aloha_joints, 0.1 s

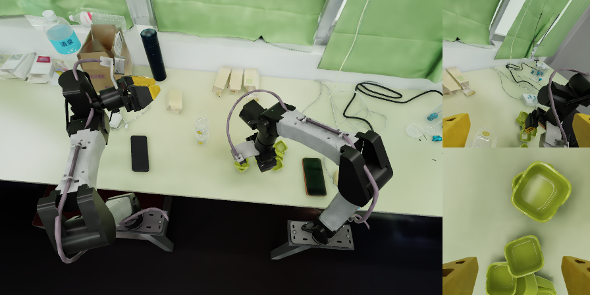R joints 43 99 74 -64 -2 -71, 225 -91 85, -1 4 -100, 91 41 1, 65. L joints 18 63 45 18 78 -32, 297 233 334, 49 -87 0, -74 -42 52, 79. Camera -161 25 852, 48 1 -88, 7 -100 2
[0.307, 1.094, 0.794, 0.317, 1.365, -0.564, 0.84, 0.752, 1.722, 1.285, -1.110, -0.028, -1.233, 0.69]

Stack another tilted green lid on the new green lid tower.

[0.307, 1.094, 0.794, 0.317, 1.365, -0.564, 0.83, 0.770, 1.729, 1.304, -1.127, 0.080, -1.397, 0.68]
